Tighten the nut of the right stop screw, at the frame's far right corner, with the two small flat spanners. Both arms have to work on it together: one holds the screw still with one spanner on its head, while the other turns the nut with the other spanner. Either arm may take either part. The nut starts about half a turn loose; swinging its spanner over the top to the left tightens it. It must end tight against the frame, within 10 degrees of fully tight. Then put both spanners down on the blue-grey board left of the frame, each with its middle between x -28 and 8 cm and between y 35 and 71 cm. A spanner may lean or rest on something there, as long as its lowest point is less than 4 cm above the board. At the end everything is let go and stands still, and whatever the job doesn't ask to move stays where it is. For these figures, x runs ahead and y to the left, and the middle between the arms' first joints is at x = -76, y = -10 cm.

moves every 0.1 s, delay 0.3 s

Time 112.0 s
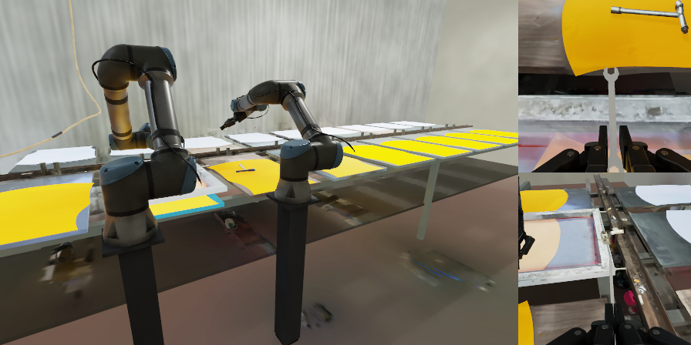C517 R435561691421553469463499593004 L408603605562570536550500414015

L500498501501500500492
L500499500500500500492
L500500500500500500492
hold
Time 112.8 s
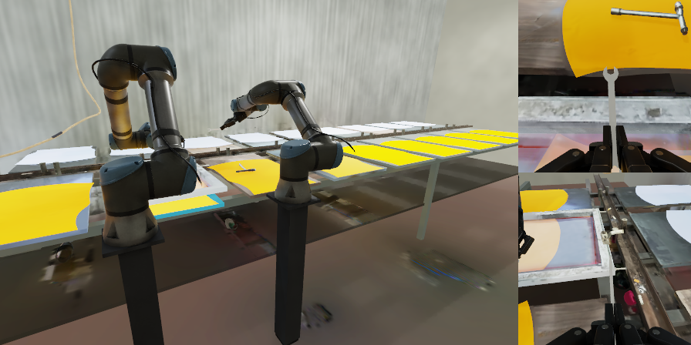C517 R435561691421553469463499593004 L408602605562570536550500414008

R491508500 L497472505
R483514500 L493454513501504505492
R480520500 L490447519503507510492
R478522500 L487458528505515519492
R478521500 L487475530506519525492
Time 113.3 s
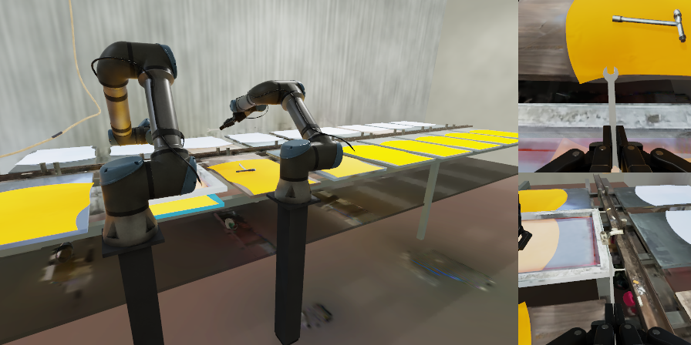C517 R433562691421553469463499593004 L407596607561570535550500413008

R477520500 L487489533506523529492
R477520500 L487492532506523529492
R478521500 L486492532506524529492
R478521500 L486492532507523529492
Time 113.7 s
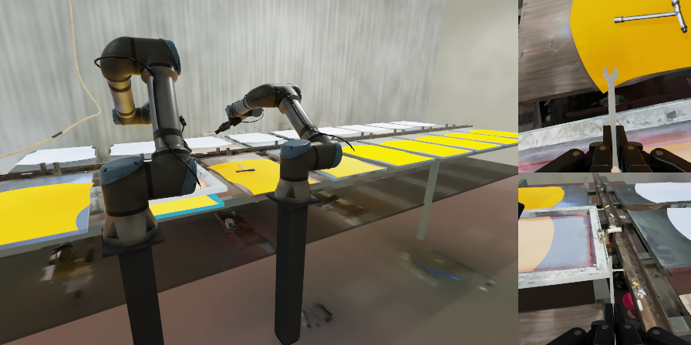C517 R425569691421553469463499593004 L403583617549582530531516406008

R478521500 L486492532507523529492
R477521500 L486492533506523528492
R478521499 L486491533506523529492
R478521499 L486491533506523529492
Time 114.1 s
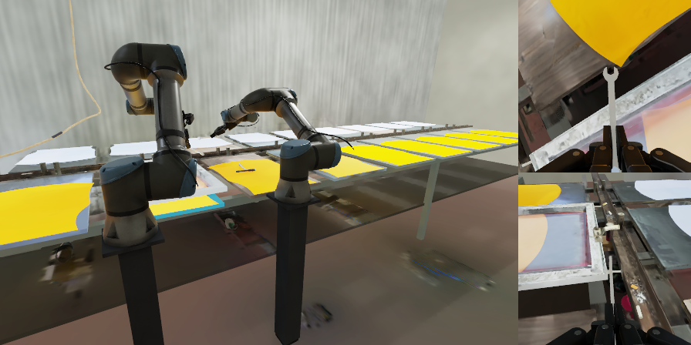C517 R417575691421553469463499593004 L398579628524594526494529404008

R479522500 L486491533507523529492
R479522500 L486491534506523529492
R480523500 L486491534507523529492
R481524499 L487491534506523529492
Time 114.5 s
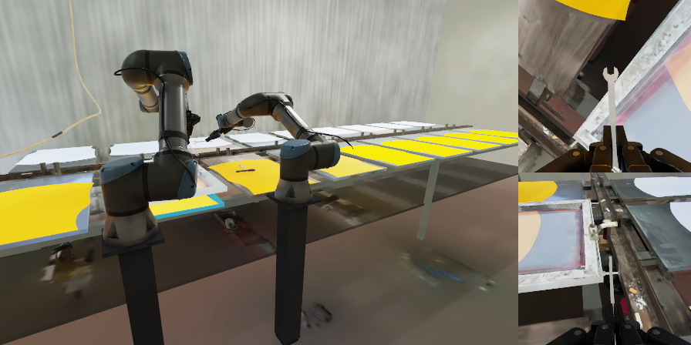C517 R409582691421553469463499593004 L392576641496595531456527414008

R483526500 L486491533506523529492
R484527500 L487491534506523529492
R486528500 L484495542506521526492
R488529499 L482499550505519524492
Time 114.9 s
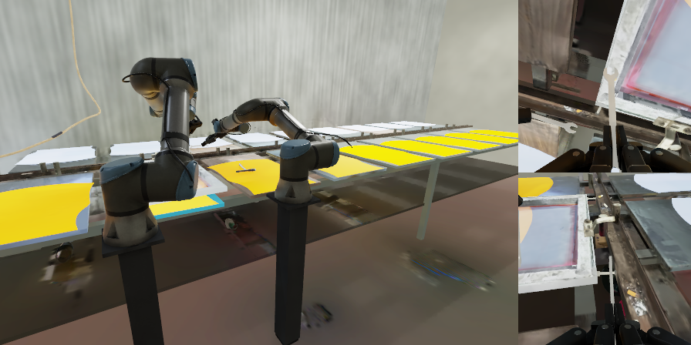C517 R402590690421553469463499593004 L387572653474586544426511434008

R491526499 L483507548503511514492
R492522500 L486511540501505506492
R496513500 L492508522
R498507500 L496505509
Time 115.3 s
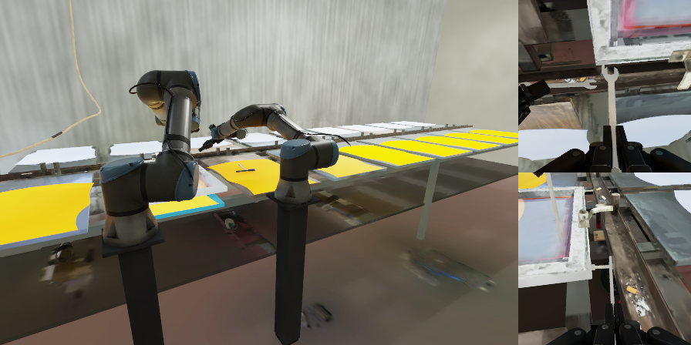C517 R397599690421553469463499593004 L382570669461571558411488455008

R500503500 L499502499
hold
hold
R500502500
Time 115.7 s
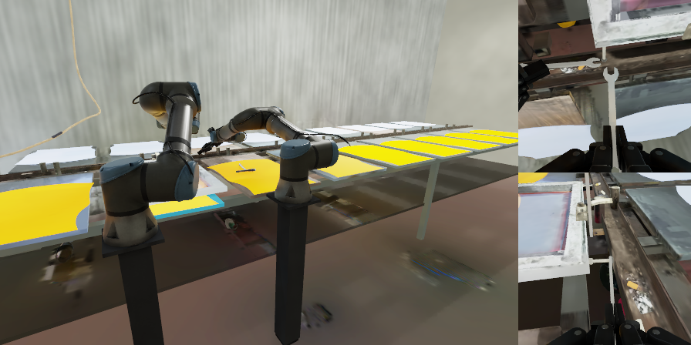C517 R395603690421553469463499593004 L379572677461570559411486457008

hold
hold
hold
hold
